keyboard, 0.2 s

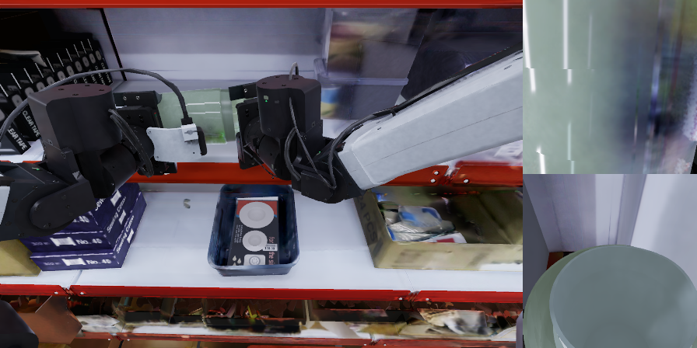R -39 224 440, -42 12 90, 7 99 -10, 98. L -178 226 418, 12 15 98, 7 99 -16, 93. Camera 332, 0 64 77, 100 0 0

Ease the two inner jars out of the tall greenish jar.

R> x42 L> a1 x40
